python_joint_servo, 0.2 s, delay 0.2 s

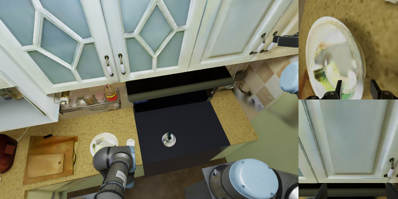R joints -117 -61 -128 -28 114 -16, 377 -526 1195, 84 2 -55, 1 -100 -1, 88. L joints -100 -231 -48 43 123 51, 411 246 103, 55 46 -70, -54 -45 -71, 47. Camera -2 26 1561, 52 -11 -85, -20 -98 0
right.servo_j([-2.047, -1.063, -2.238, -0.482, 1.982, -0.275])
right.gripper.move(0.088)
left.servo_j([-1.737, -4.029, -0.845, 0.743, 2.148, 0.883])
left.gripper.move(0.047)

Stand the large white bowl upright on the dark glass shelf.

left.servo_j([-1.700, -4.131, -0.635, 0.654, 2.130, 0.922])
left.gripper.move(0.045)
